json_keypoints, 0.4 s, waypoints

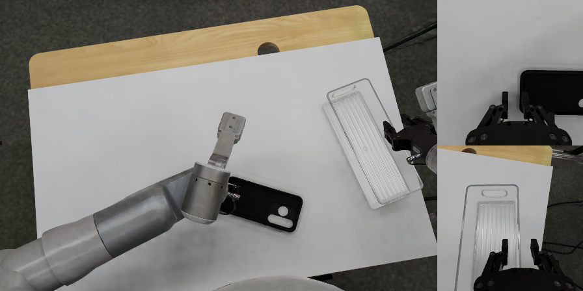R 406 -382 102, 69 15 -70, 21 -98 0, 33. L 354 -14 49, 23 -12 -96, -45 -89 0, 19. Camera 132 23 1124, 27 -4 -96, -16 -99 0
{"right": {"points": [323.3, -399.5, 186.2, 400.9, -355.9, 101.6, 412.1, -407.2, 101.7]}, "left": {"points": [326.0, 0.7, 164.9, 345.3, -31.0, 49.2, 362.7, 3.5, 49.1]}}

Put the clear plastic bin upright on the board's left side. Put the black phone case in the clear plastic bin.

{"right": {"points": [323.0, -399.2, 186.1, 400.9, -356.3, 101.4, 411.7, -407.0, 101.5]}, "left": {"points": [322.6, -8.3, 160.6, 340.4, -37.0, 44.1, 356.8, -4.8, 44.3]}}
